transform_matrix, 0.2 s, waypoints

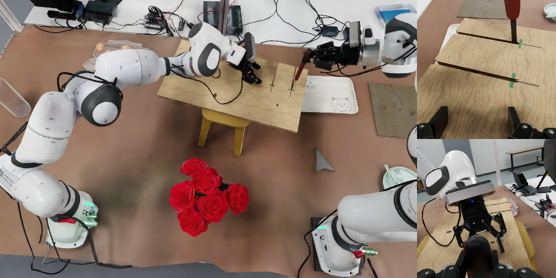R 555 -324 402, 14 93 -34, 97 -20 -15, 32. L 575 -172 257, 7 -74 -67, -100 -9 0, 71. Camera -206 -18 1196, 44 3 -90, 9 -100 2
right matrix: 0.211 0.968 0.139 0.555 0.308 -0.201 0.930 -0.324 0.928 -0.153 -0.340 0.402; gripper: 0.032
left matrix: 0.057 -0.996 0.066 0.575 -0.668 -0.087 -0.739 -0.172 0.742 -0.002 -0.671 0.257; gripper: 0.071

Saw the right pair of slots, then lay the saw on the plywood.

right matrix: 0.188 0.973 0.138 0.565 0.282 -0.188 0.941 -0.323 0.941 -0.138 -0.310 0.405; gripper: 0.000
left matrix: 0.059 -0.996 0.061 0.577 -0.678 -0.085 -0.730 -0.170 0.733 0.002 -0.680 0.243; gripper: 0.070
